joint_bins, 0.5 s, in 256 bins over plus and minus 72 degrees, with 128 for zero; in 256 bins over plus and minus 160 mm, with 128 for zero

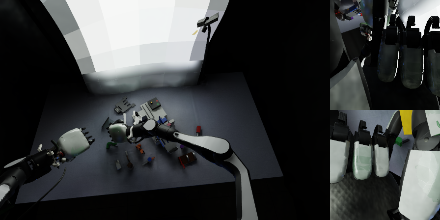R joints -20 -113 103 -103 27 -23, 492 175 61, -7 2 -100, 7 -100 -2, 16, tips 51 94 63, 57 55 70, 21 75 0, 32 74 -16, 44 72 -32. L joints 72 -21 60 34 -62 41, 376 336 195, -11 -15 -98, 62 -78 5, 51, tips 36 -112 69, 39 -39 77, 15 -76 5, 30 -74 -7, 46 -73 -20. Camera 135 9 953, 45 -5 -89, -11 -99 0

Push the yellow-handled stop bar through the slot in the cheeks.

132 109 119 155 48 123 0 128 128 128 128 128 128 128 128 128 128 128 128 128 128 128 128 128 128 128 128 128 147 128 128 128 128 128 128 128 128 128 128 128 128 128 128 128
